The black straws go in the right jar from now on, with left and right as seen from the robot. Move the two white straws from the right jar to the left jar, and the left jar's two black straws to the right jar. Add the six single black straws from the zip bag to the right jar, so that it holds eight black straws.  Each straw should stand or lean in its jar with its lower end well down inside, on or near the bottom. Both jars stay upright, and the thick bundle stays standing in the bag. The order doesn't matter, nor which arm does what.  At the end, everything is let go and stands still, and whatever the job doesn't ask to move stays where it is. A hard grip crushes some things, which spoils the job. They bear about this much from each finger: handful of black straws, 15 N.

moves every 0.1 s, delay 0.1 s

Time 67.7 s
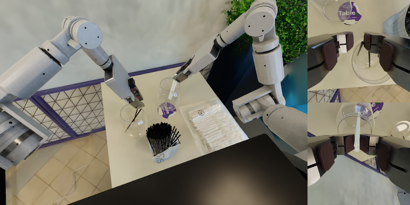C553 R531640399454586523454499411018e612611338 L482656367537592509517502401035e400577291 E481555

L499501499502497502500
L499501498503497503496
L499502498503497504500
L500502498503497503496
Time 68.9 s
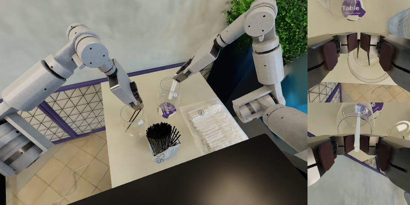C553 R531640399454586523454499411018e612611337 L482657365530594517524510404016e399584289 E481555

hold
R502495500501499501500 L501498500
R504490499501498503500 L501496499
R509479499502497506500 L501491499
R513470499503496508500 L501487499
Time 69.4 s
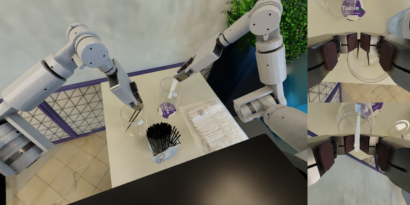C553 R531637399451584523457499410018e614611337 L482656364529594517525510404016e399584289 E481555

R518459500505494510500 L497478498500498496500
R521451500506493512500 L494472496500497493500
R515453510505497512500 L487468495500496490500
R508458519505500512500 L484464494499496488500
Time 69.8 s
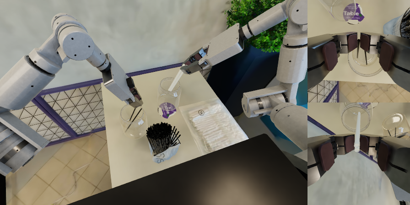C553 R538620398437574523465499407018e621610336 L481646363536592518528508404016e395584289 E481555

R495468531505505509500 L482468495499496489500
R485478542503511506500 L484472496499496490500
R474488549502514504500 L489482497500497493500e475501494
R469494554502517502500 L494489498500499496500e481498496
